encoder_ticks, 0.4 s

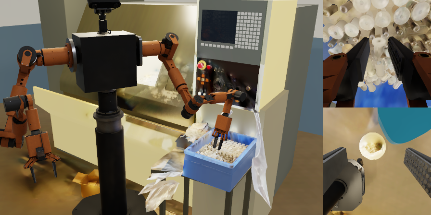R joints 117 -68 -83 -116 29 128 8, 366 -392 282, 25 4 -97, -1 -100 -4, 72. L joints 37 89 -11 94 -130 103 -7, 226 577 136, 9 -30 -95, 96 29 0, 26. Torso joints 58. Base. Camera 1553 -477 992, -83 43 -34, 46 89 0
3379,1279,1101,733,2376,3510,2136,72,2467,3064,1926,3123,573,3218,1974,26,58,0,0,2048

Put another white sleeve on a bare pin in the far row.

3379,1279,1101,733,2376,3510,2136,72,2471,3065,1922,3115,568,3210,1968,25,58,0,0,2048
